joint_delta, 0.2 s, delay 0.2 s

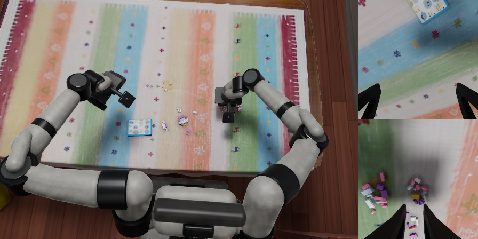R joints -52 34 -63 -80 -53 -50 -59, 436 -129 40, 0 -2 -100, 0 100 -2, 20. L joints -60 82 -64 -112 -11 -7 -70, 388 306 184, 0 0 -100, -88 48 0, 89. Camera -4 39 1221, 29 1 -96, 5 -100 0

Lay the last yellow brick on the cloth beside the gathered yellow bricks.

R509490504515484493509501 L500500500500500500500501
